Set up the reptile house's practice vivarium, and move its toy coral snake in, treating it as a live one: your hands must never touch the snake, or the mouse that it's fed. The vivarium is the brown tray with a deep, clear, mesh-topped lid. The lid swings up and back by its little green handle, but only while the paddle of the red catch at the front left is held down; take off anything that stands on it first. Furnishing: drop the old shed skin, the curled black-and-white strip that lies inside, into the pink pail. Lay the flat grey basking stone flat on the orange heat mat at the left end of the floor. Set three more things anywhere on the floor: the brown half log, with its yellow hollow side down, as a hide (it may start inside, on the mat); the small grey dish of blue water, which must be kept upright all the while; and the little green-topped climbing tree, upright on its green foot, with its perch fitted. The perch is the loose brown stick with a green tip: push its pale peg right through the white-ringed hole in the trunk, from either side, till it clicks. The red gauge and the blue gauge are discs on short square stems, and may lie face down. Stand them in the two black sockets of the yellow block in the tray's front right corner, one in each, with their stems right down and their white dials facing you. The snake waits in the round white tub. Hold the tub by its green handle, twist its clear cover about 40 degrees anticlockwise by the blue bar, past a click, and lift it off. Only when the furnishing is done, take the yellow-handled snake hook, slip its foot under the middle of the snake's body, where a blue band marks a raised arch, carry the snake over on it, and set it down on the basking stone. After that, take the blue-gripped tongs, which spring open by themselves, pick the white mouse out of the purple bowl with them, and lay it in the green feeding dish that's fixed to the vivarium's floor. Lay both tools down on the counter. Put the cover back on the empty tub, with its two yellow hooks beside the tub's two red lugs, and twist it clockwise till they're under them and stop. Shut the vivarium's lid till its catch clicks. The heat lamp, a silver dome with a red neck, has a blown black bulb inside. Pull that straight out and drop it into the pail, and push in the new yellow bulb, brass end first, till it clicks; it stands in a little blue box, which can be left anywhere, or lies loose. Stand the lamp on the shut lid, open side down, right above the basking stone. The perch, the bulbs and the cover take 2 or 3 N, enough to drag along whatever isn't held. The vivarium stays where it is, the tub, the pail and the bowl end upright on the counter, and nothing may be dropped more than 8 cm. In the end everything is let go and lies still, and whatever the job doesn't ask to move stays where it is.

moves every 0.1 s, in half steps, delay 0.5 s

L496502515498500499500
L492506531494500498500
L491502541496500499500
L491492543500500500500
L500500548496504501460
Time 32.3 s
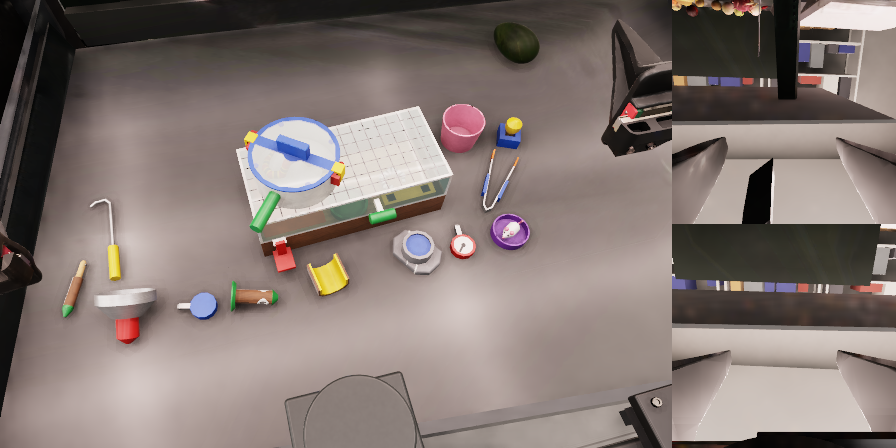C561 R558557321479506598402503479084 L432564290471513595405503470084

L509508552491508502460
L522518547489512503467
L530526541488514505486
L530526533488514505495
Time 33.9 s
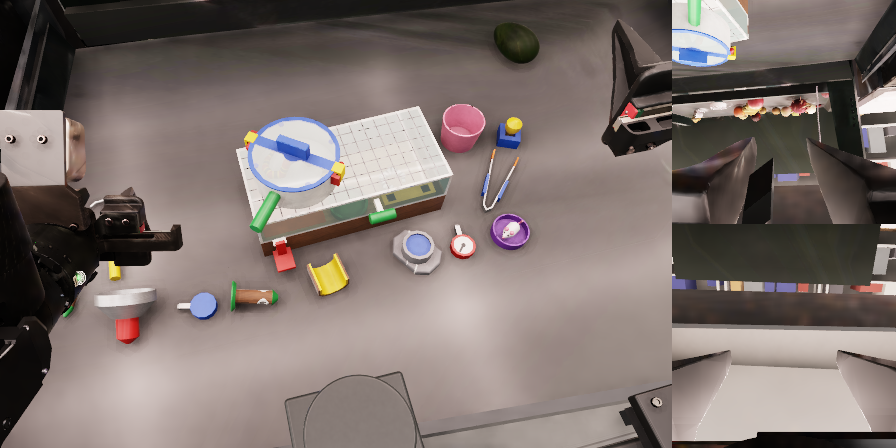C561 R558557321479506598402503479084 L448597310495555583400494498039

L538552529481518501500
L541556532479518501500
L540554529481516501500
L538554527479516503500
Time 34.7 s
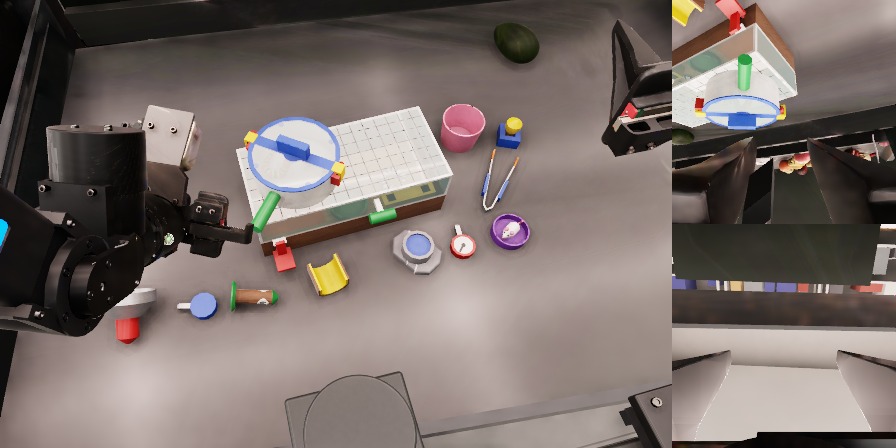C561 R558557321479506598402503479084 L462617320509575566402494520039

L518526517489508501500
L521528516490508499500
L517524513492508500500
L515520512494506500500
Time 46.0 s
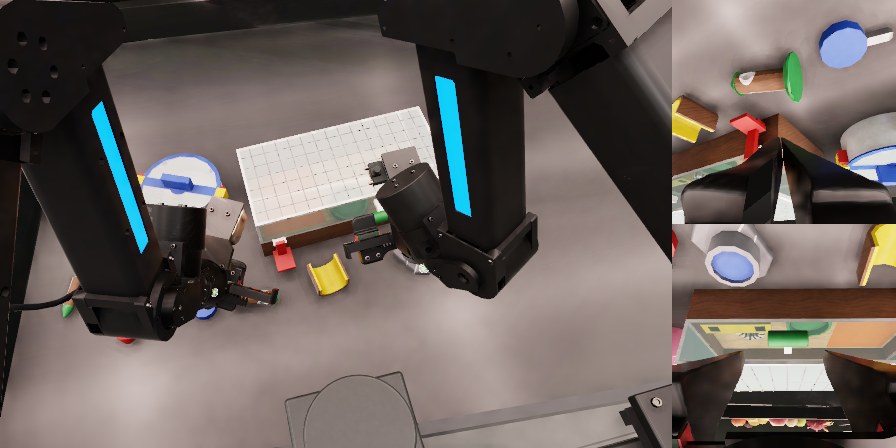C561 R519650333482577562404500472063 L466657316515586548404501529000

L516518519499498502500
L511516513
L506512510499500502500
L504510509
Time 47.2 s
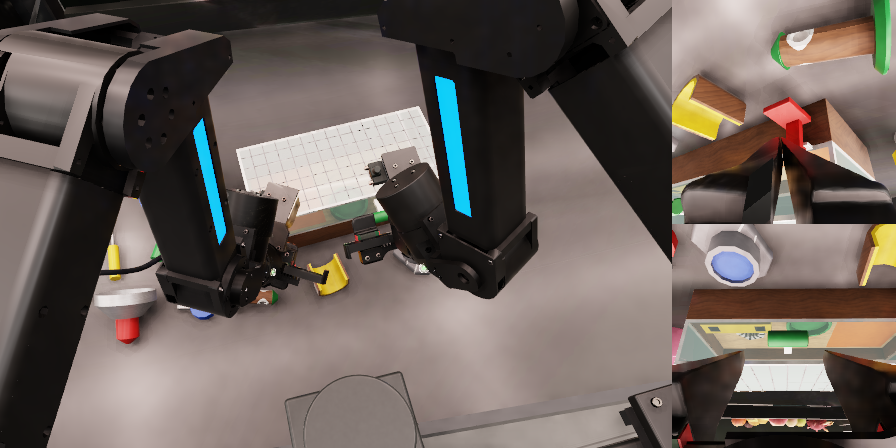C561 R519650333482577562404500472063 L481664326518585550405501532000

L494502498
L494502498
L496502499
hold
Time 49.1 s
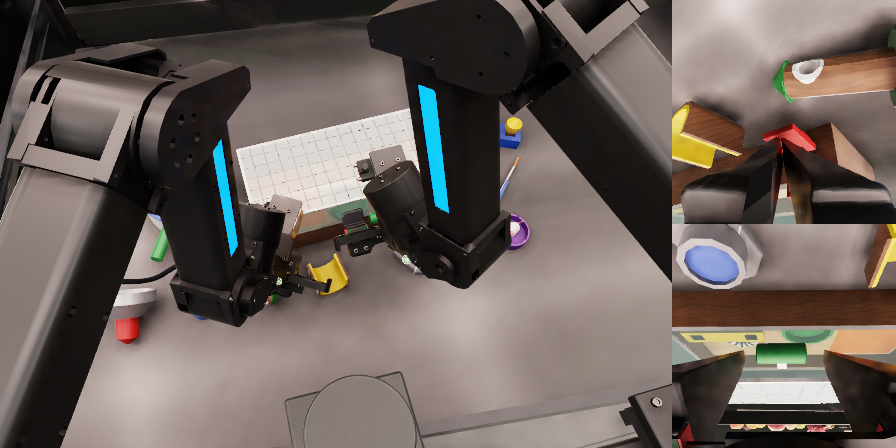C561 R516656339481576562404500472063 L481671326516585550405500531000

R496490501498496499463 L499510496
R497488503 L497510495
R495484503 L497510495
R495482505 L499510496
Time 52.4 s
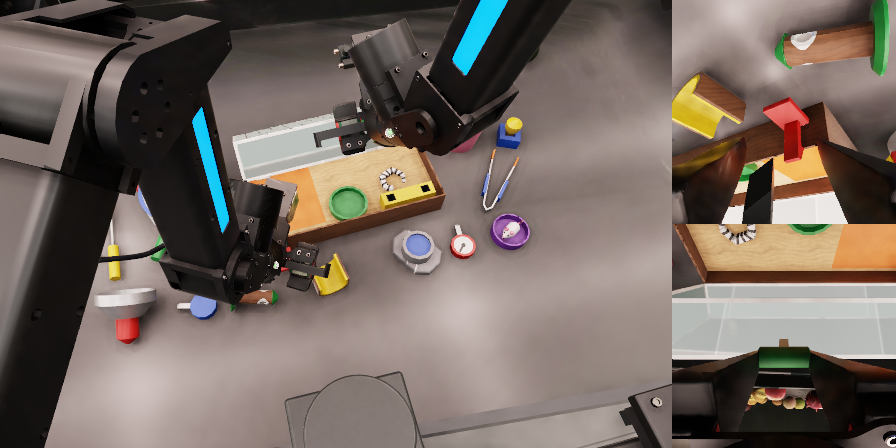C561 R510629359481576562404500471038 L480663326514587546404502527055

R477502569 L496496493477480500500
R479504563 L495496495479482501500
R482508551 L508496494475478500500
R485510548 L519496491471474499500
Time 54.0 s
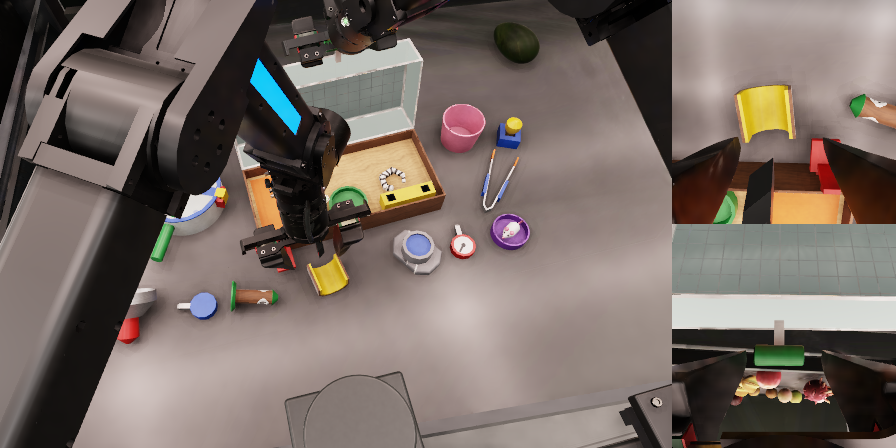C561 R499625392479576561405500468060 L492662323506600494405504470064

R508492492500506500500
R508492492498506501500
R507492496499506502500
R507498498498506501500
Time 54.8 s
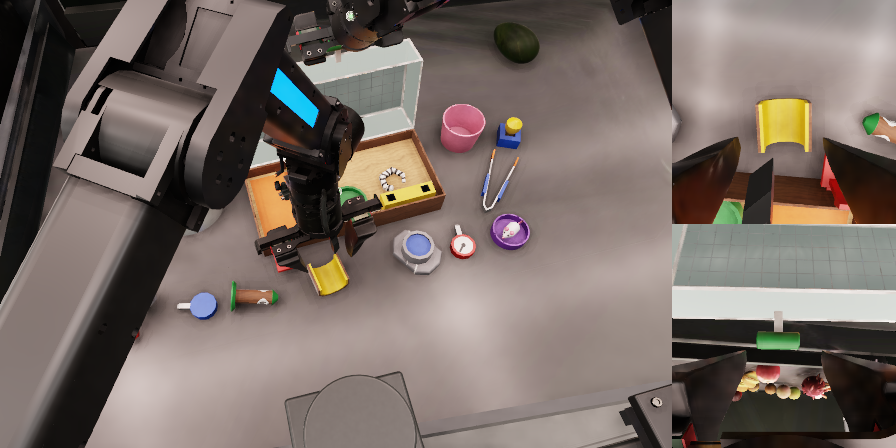C561 R500620388479576561405500468060 L497662322507599485407501463064

R506504502498506501500
R506504502499506502500
R503502503
R503502503
hold
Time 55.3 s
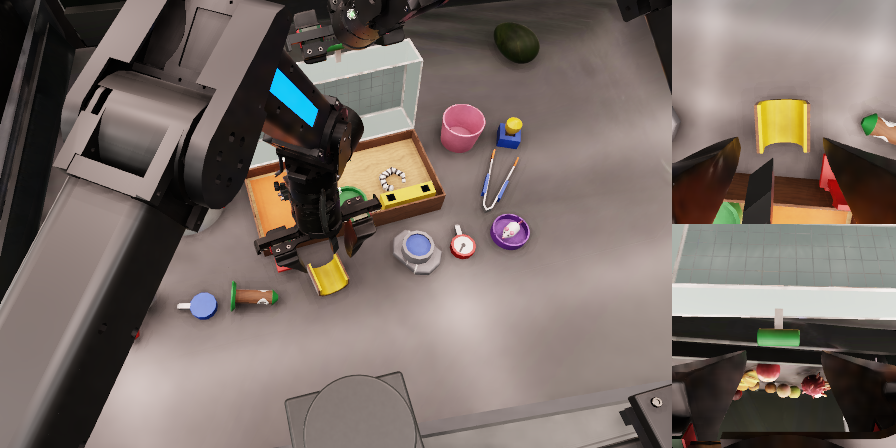C561 R500619387479576561405500468060 L497662322507598484407501463064

hold
hold
hold
hold
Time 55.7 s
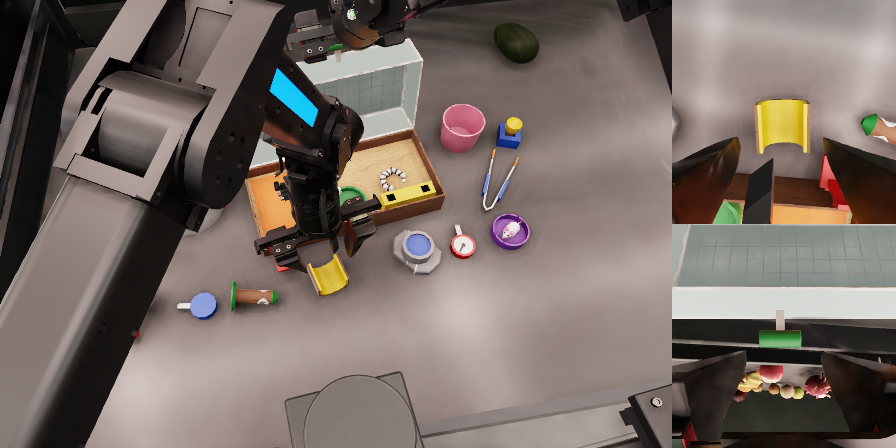C561 R501619387480576561405499470060 L497662322507598484407501463064

hold
hold
R527488501498500499462
R555476504496500499462
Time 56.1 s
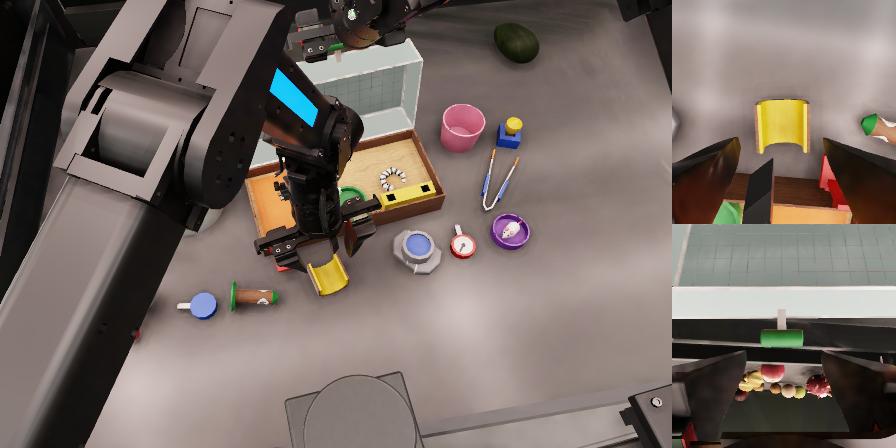C561 R501619387480576562404499470060 L497662322507598484407501463064

R569462506496498499475
R548468507498498499494
R541472501
R549472496494494498500
R566464501495496497500
R549472503
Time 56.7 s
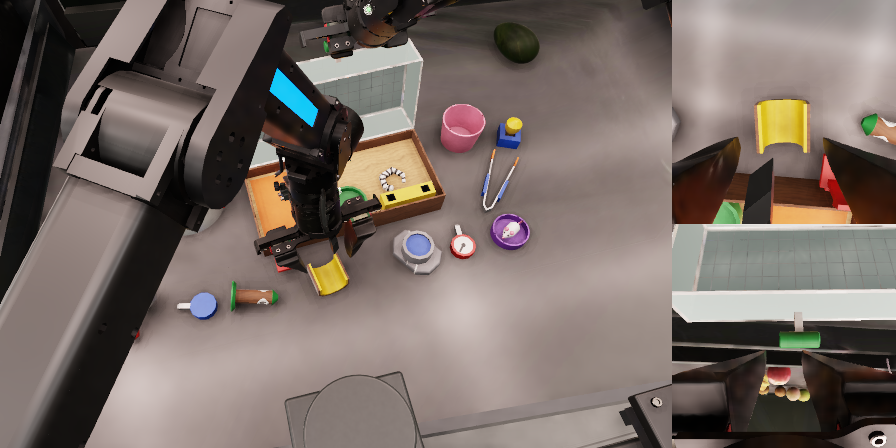C561 R505619387481577560404499471028 L497662322507598484407501463064

R544476497
R549474495496494501500
R566462501496496499500
R548470500
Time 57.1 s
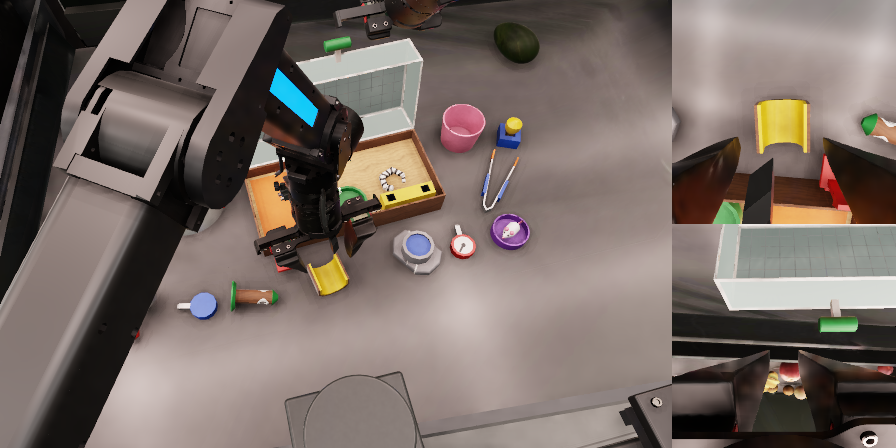C561 R518612389482578559404499472023 L497662322507598484407501463064

R544482483490494497500
R548488467484492498500
R566484464483494495500
R546486475488496497500
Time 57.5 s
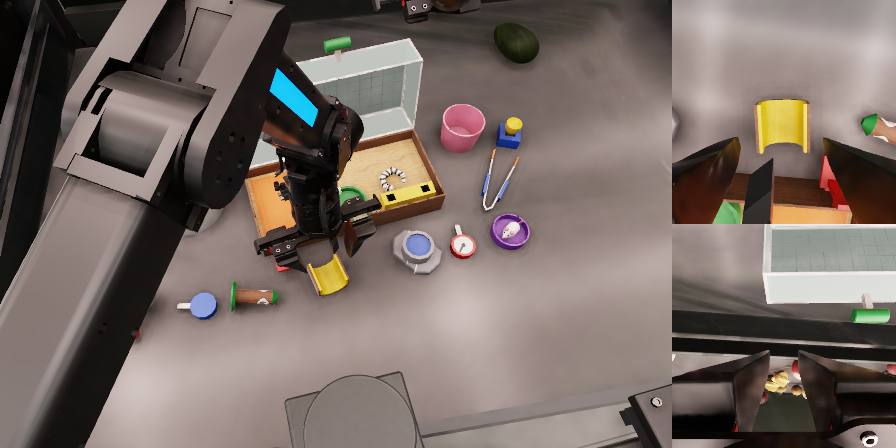C561 R529607390483580558404499472023 L497662322507598484407501463064

R531504463485494496500
R529518446479494494500
R539522440477496494500
R514538454485496496500
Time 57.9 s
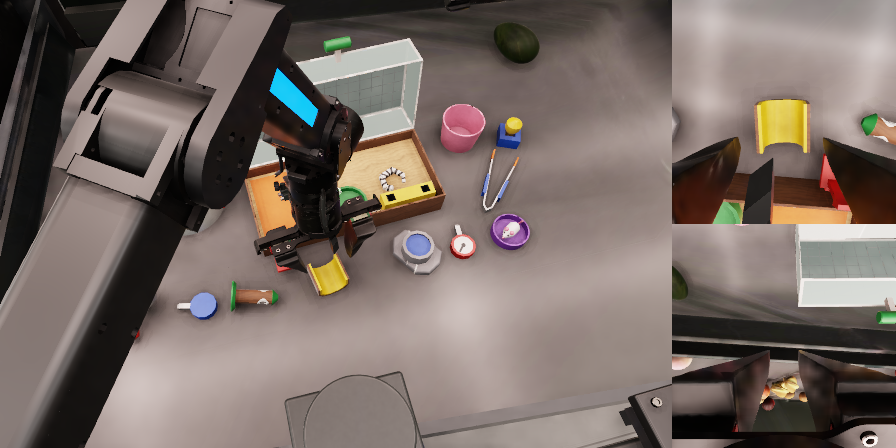C561 R540604387484583553404500472023 L497662322507598484407501463064

R484554467492496500500
R467566475496496501500
R477544484
R478542490499500502500
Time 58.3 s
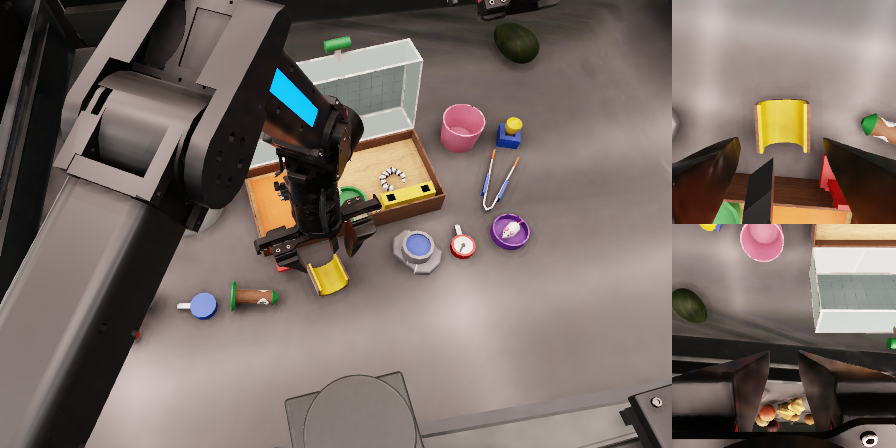C561 R548605380487589544404500471023 L497662322507598484407501463064

R473552491500500500500
R464568480496498499500
R473546485
R476542489
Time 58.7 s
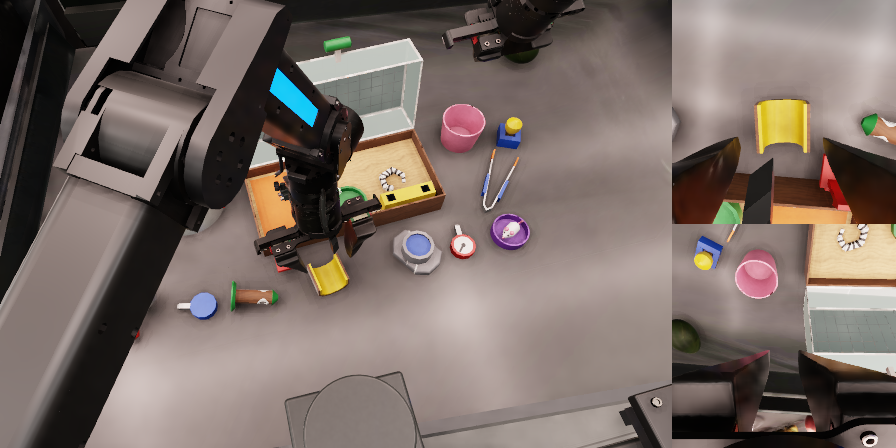C561 R547616374487592538405500469023 L497662322507598484407501463064

R474552489499500502500
R466568481496500501500
R475548485
R476544489
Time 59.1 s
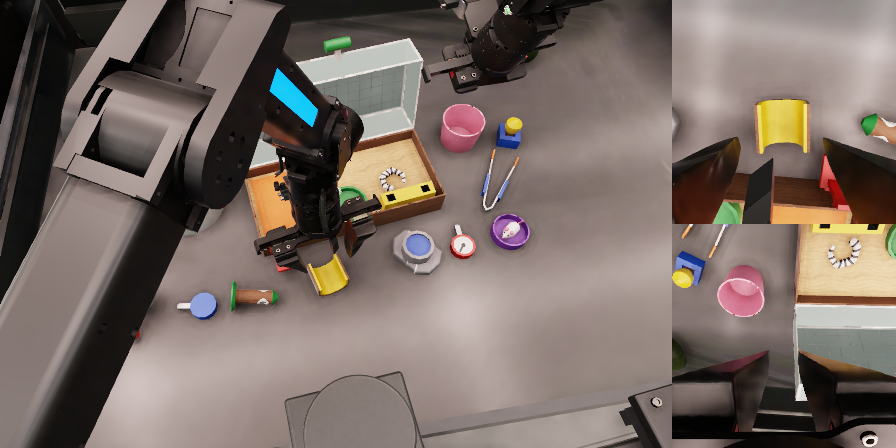C561 R542626371488592536405500468023 L497662322507598484407501463064

R471550492500500500500
R465562484
R473544486
R481534495498500501500
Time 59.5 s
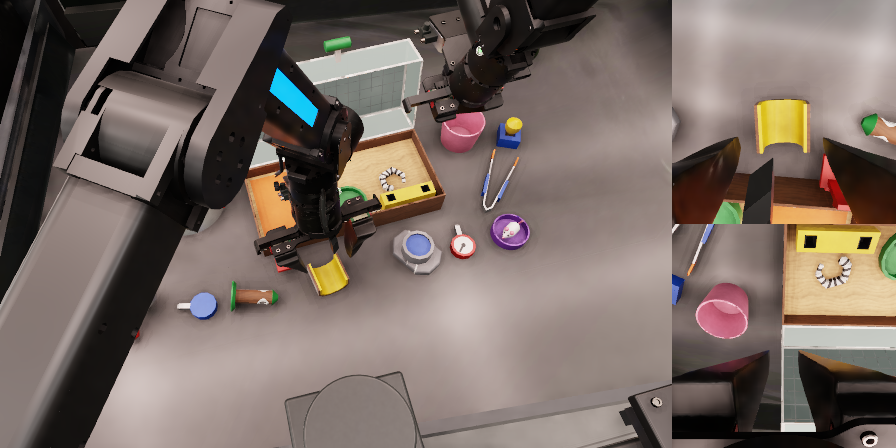C561 R538636369488593535405499468023 L497662322507598484407501463064

R482530497
R482532491
R484528490
R487520494
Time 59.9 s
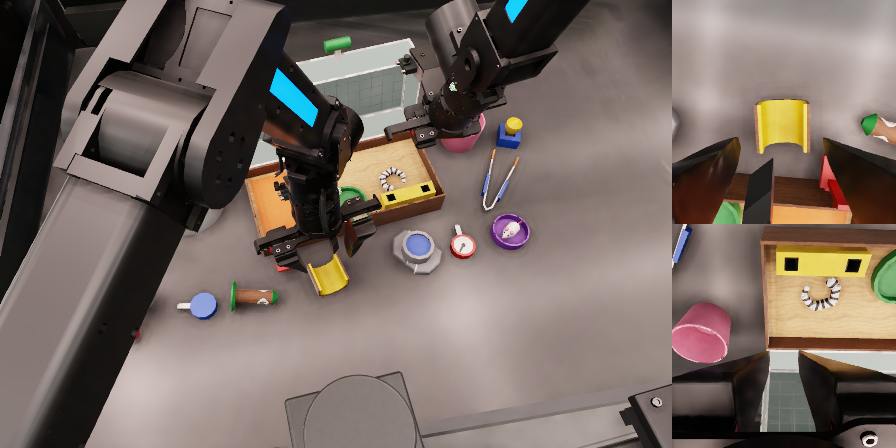C561 R534646366488593534405500468023 L497662322507598484407501463064

R490514497
R490512497
R490512497
R491514495498500499500
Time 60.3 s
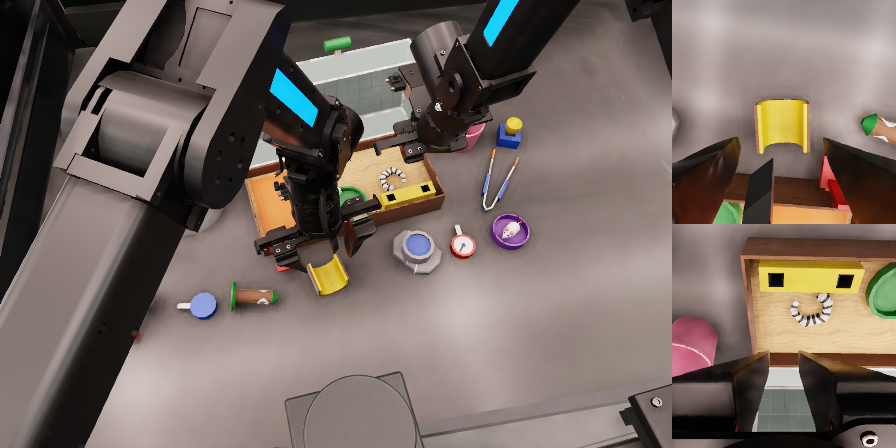C561 R531653365488594533405499468023 L497662322507598484407501463064

R489514493
R493508494
R497504495
hold
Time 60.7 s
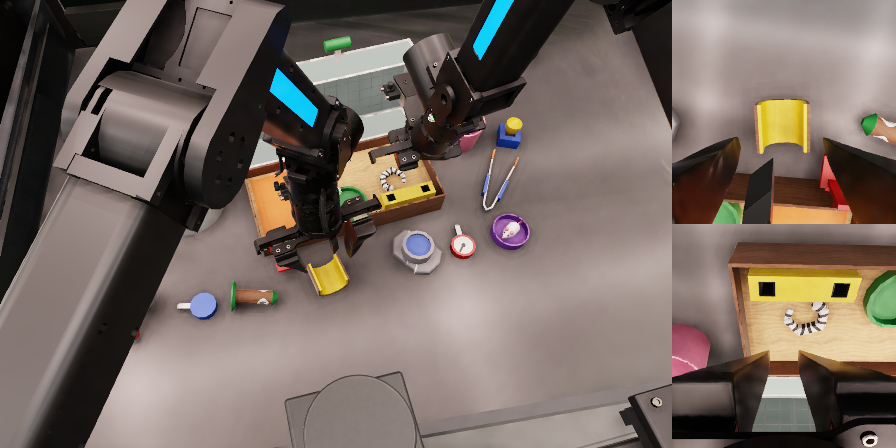C561 R529657364488594533405499468023 L497662322507598484407501463064

hold
hold
R497524505 L499526498
R495550511 L499552496499500502500
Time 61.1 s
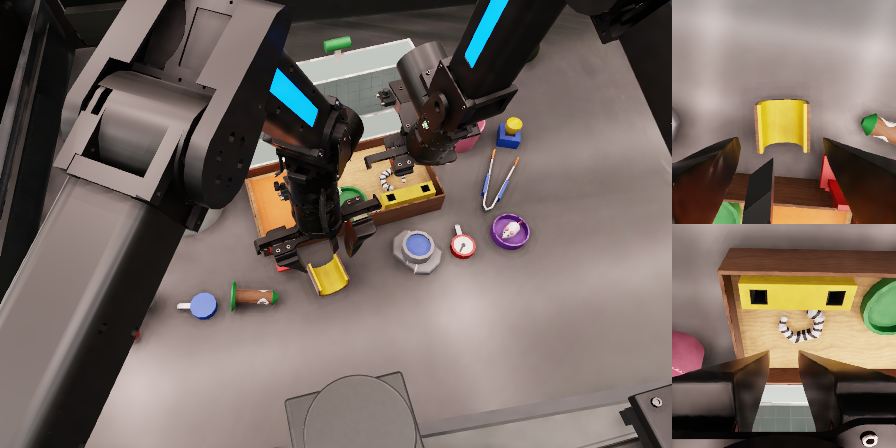C561 R528659363488594533405499469023 L497662322507598484407501463064

R496552507 L498554493
R497540503 L499540498
R496522507 L503522505
R497516505 L503518505
R498508501 L500510500501500502460
L500504500501500502460
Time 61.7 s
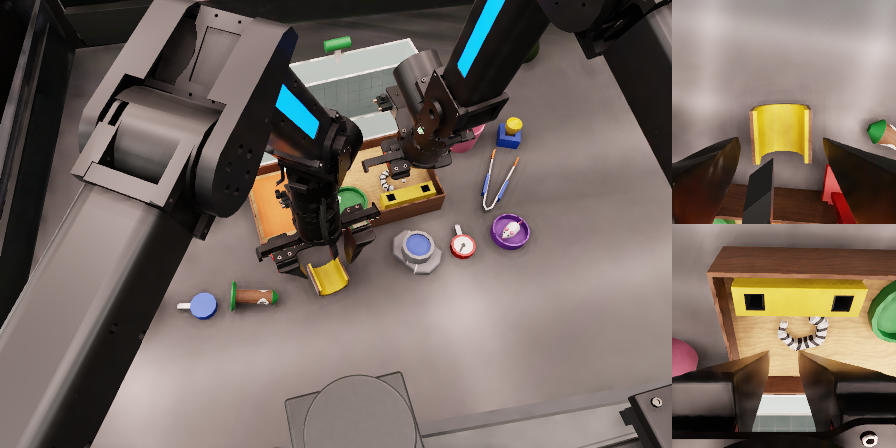C561 R527665365488594532405499469023 L496668321507598483407500463064

L499500502502500501460
L499500502502500501460
L500500500502500501460
L500500500502500501460
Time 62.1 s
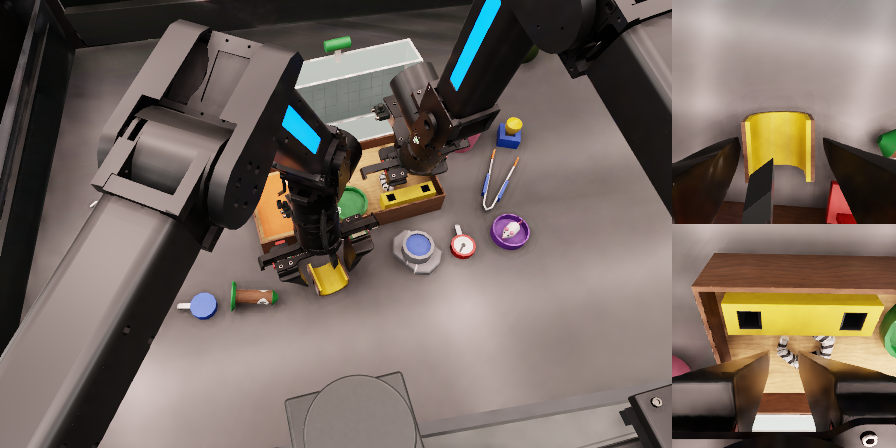C561 R527670366488594533405499469023 L496673321507598483407500463058

R499502498500498500478 L500488500
R498500499500498500478 L500476500
R498488499500500500490 L499456502
R501476498498500499493 L501440504
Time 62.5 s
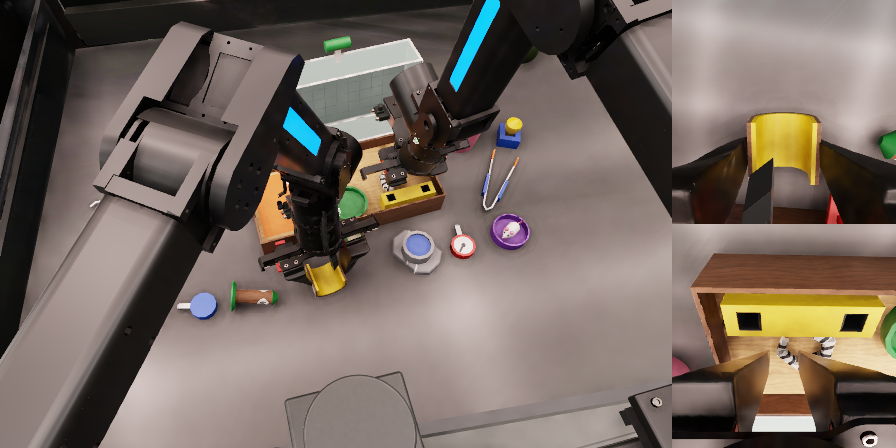C561 R527670366488594533405499469023 L496673321507598483407500463050

R503474495 L501458502
R502472501 L500482500
R501476502 L500498494
R502480501 L499498496
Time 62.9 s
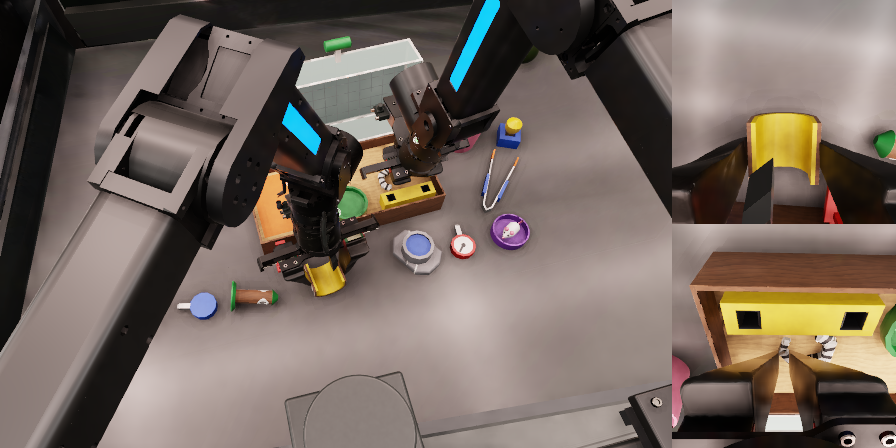C561 R527670366488594533405499469008 L496672320506598484407500463050

R502480501
R502480501
R502480501
R502486501
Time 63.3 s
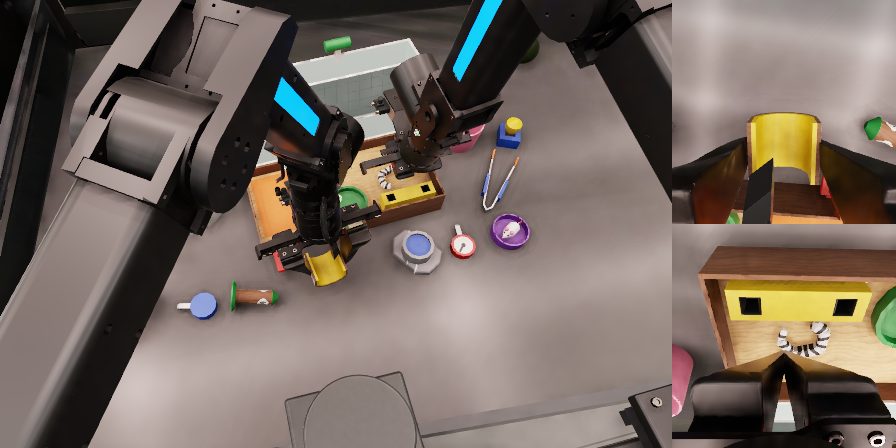C561 R527665366488594532405499468000 L497665321507599485407501463050

R502492501
R502496499
R502496501
R501496502
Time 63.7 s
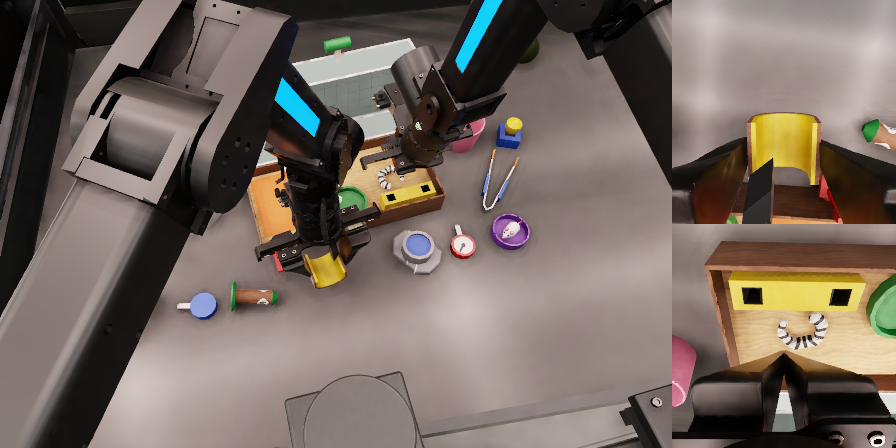C561 R527663366488594532405499468000 L496665321506599484407500463050

hold
hold
hold
hold
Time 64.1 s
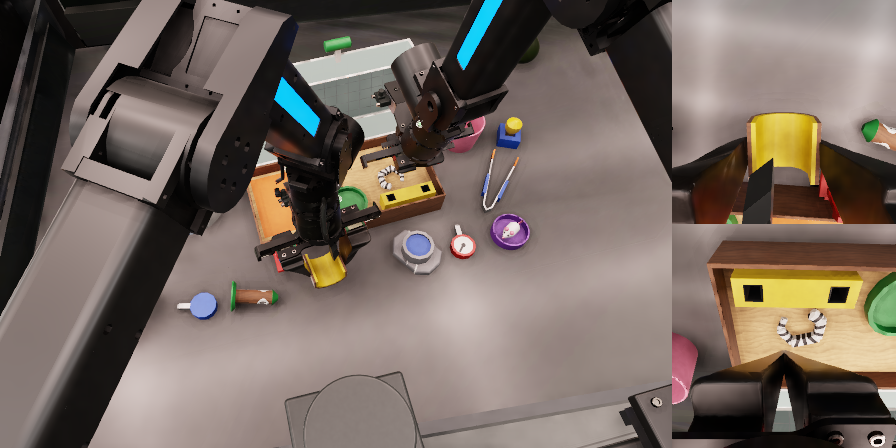C561 R527662365489594532405499468000 L496664321506599484407500463050

R500500500502500501522
R500500500502500501522
R500500500500500500516
hold
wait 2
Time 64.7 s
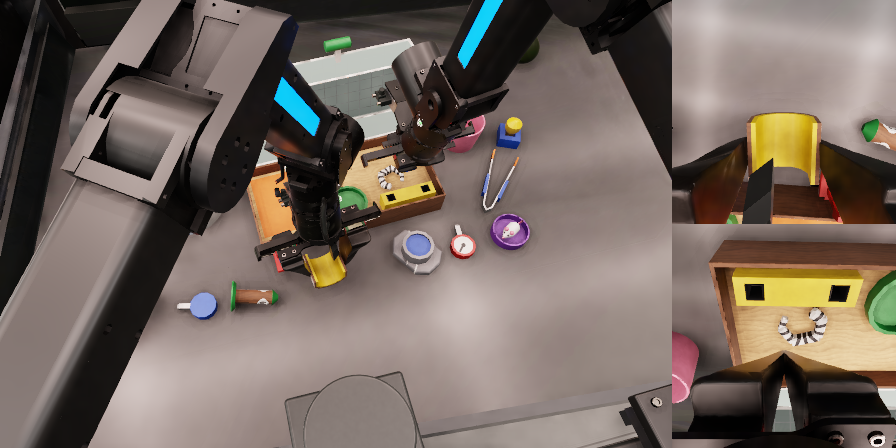C561 R527661365489594532405499469003 L496664321506599484407500463050

hold
R503490490
R505482481
R504486486
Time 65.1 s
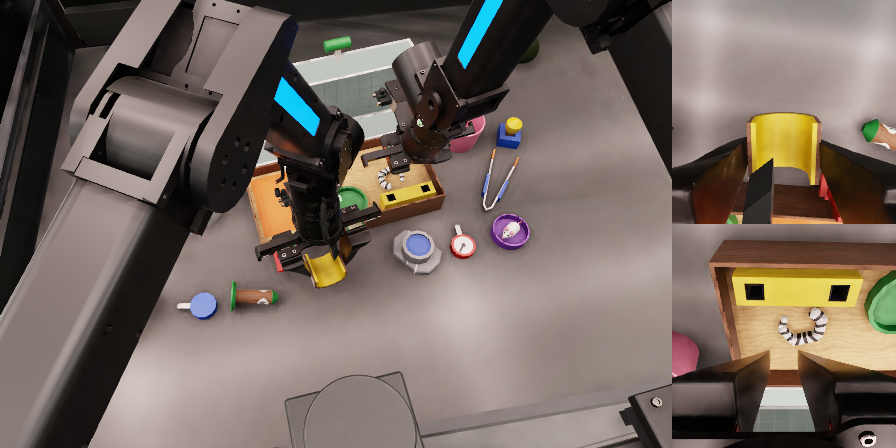C561 R527661365489594532405499469022 L496664321506599484407500463050

R501496496
hold
hold
L475484491500496500490
L451470483499492502490
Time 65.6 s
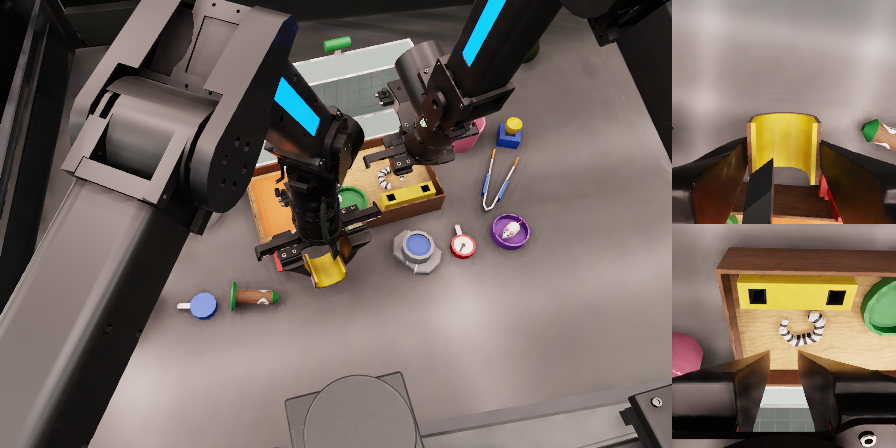C561 R528660364489594531405499469022 L496664321506599484407500463050

L438462485500490500490
L437464487502492501490
L438464483502492501490
L438464483502492501490
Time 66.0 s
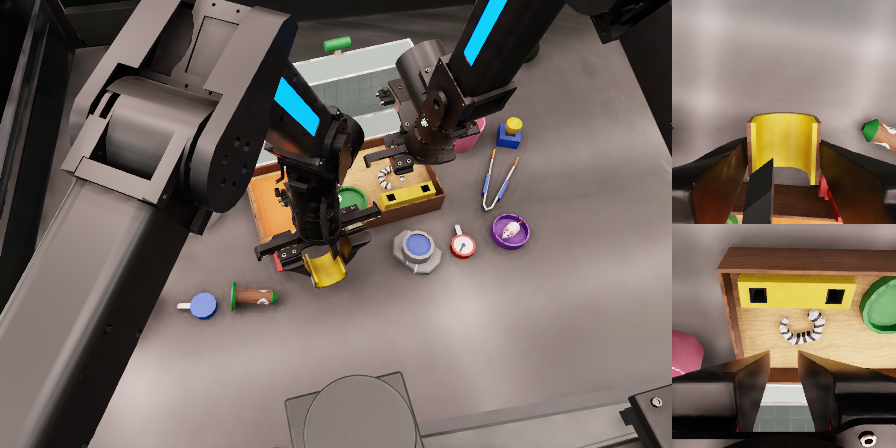C561 R528659363489594532405499469022 L496664320506598484407500463050

L436462485504492501490
L436464483504494501490
L436464483502494501490
L436464483502494501490
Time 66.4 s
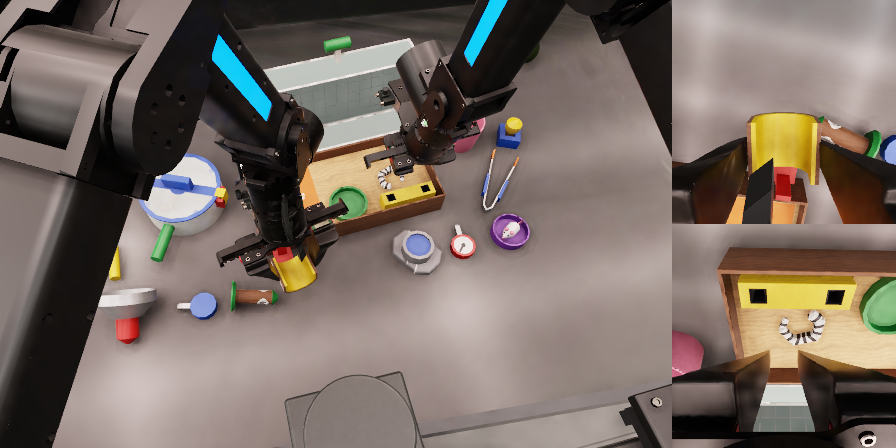C561 R528659363489594532405499469022 L486658316507598483410499457050

L436462483502494501490
L437462481501494502490
L435464480501494502490
L433464478499494502490
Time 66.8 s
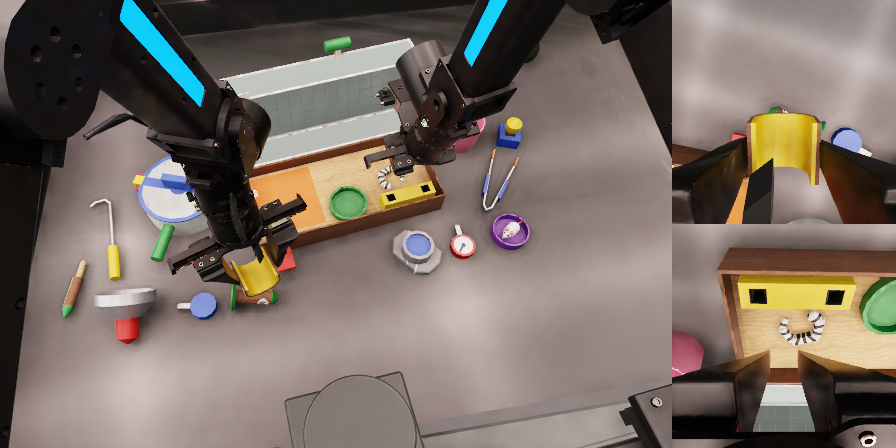C561 R528659363489594532405499469022 L474650312509598484413500451050

L433464478499492502490
L435462479499494502490
L436462477499494502490
L436462477499494502490
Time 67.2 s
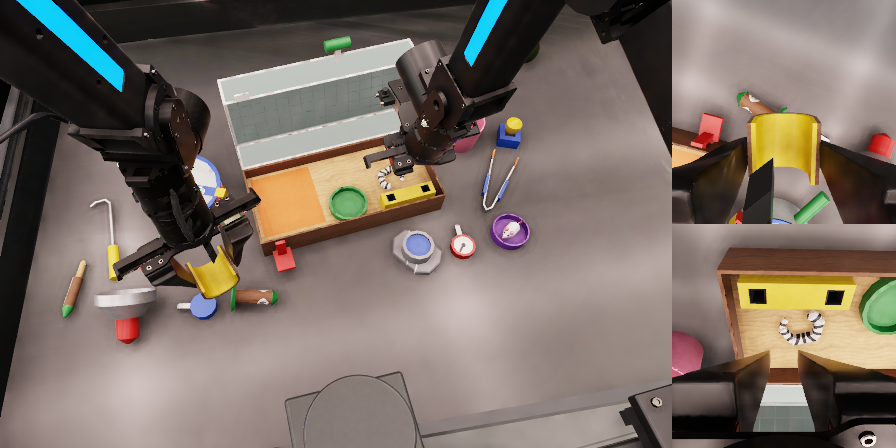C561 R528659363488594532405499469022 L461642308510598485417500445050

L436462475499494502490
L436462477500494500490
L436464477500494500490
L436464475499494502490
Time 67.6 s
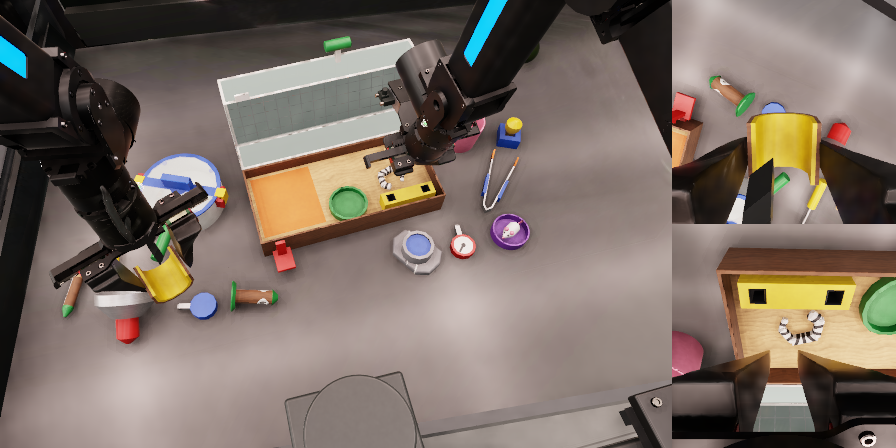C561 R528659363488594532405499469022 L449634304511598486421500439050

L436462475498494501490
L442464476498496501490
L460476485
L467480491500500500490
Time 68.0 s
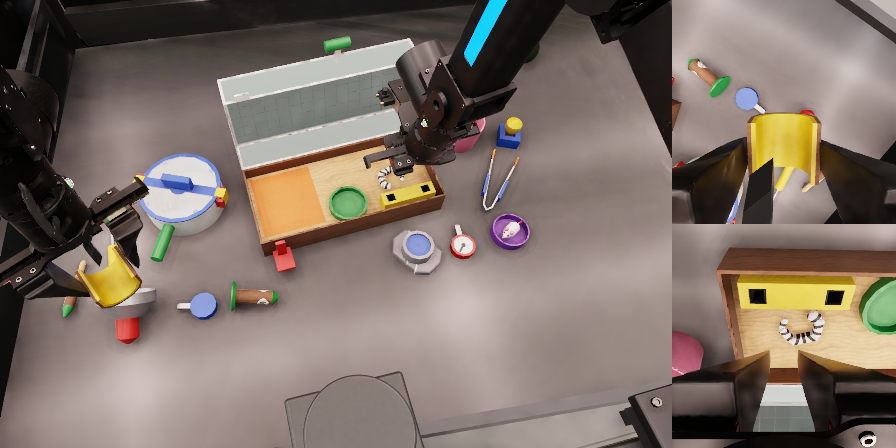C561 R528659363488594532405499469022 L438628301511599487424500435050

L469480494500498500490
L467480493
L474484495502498501490
L478486496
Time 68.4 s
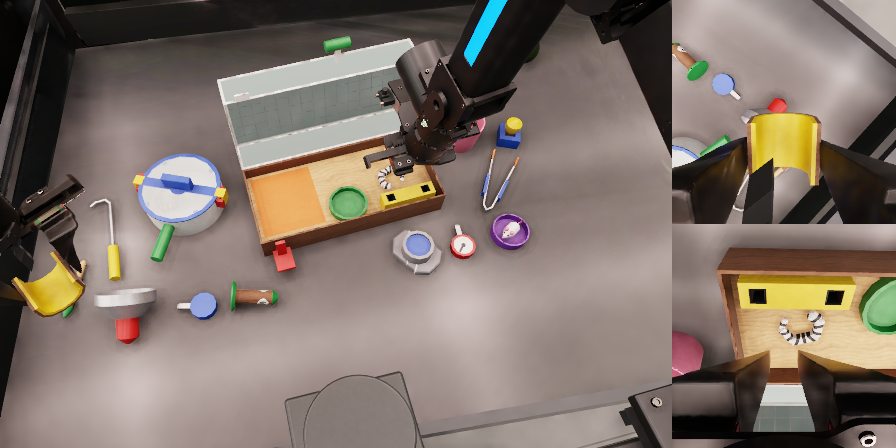C561 R528659363489594532405499469022 L425621296512598487429499430050

L482488499
L485488500
L486490498501500502490
L484490500
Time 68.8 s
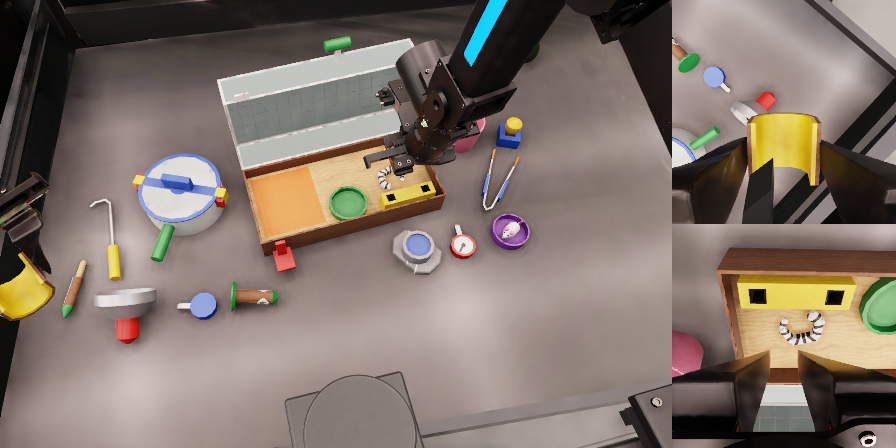C561 R528659363489594532405499469022 L420617294513598487430500428050

L484490500
L487492501
L493496502
L495498503
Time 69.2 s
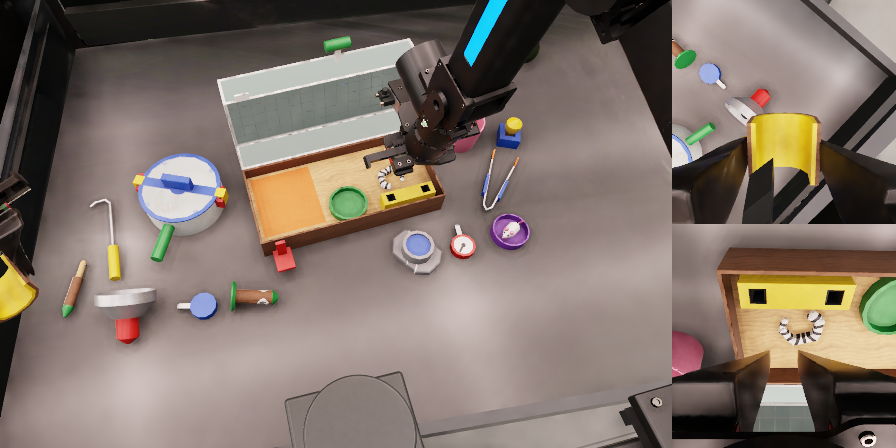C561 R528659363489594532405499469022 L418616293513598487431500428050

L497498503
L497498505
L497498505
L497498503
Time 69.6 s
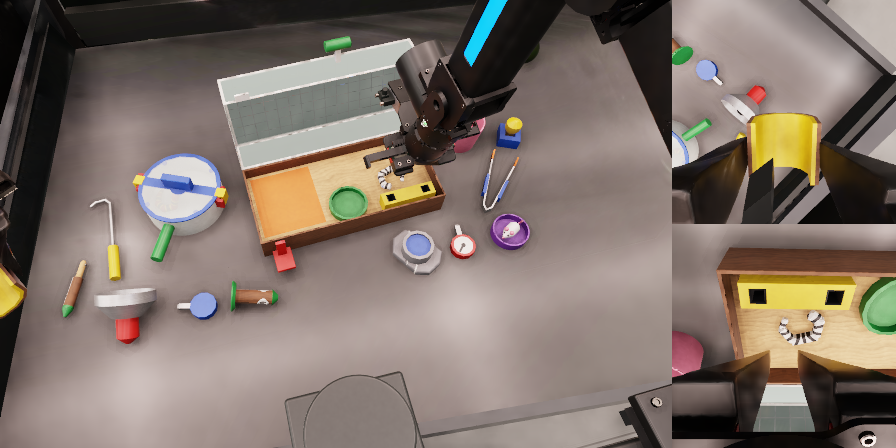C561 R528659363489594532405499469022 L415614292513598488432500427050

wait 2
R495524509
R489550518500502500500
R493542511
R497530503
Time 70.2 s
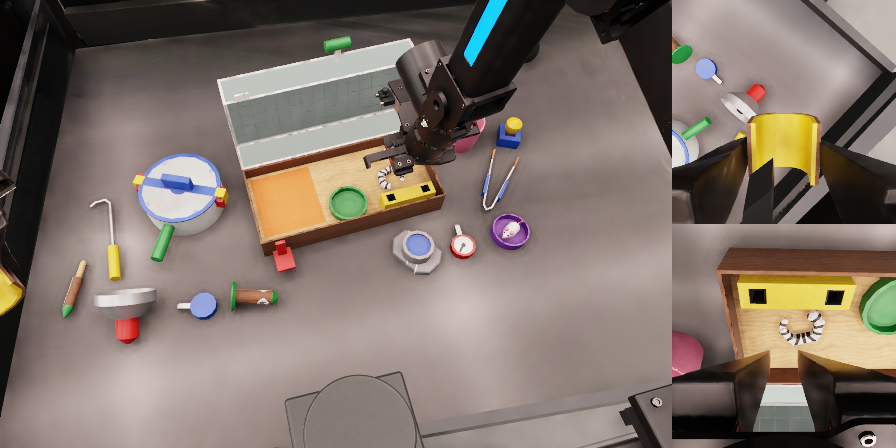C561 R528659363489594532405499469022 L415614292512598488431500427050

R495524509
R498524508
R499520504
R499510504
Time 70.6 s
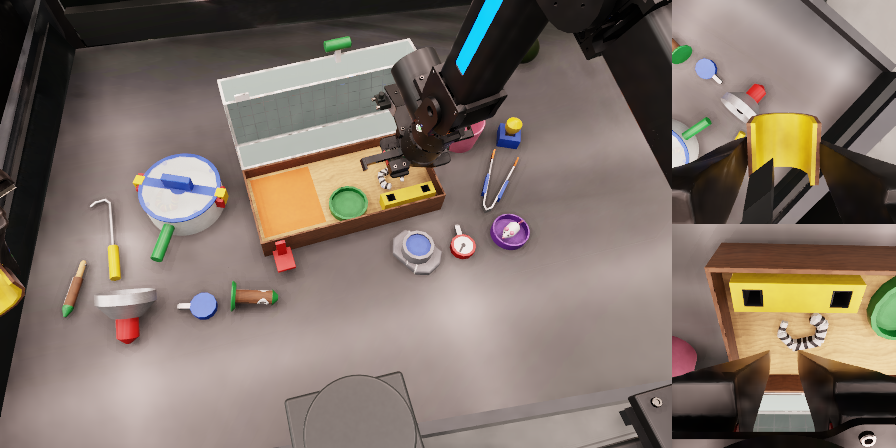C561 R527664365489594532405499469022 L415614292512599488431500427050

R499504502
R500502500499502502478
R499502502499502502478
R499502502500502500490
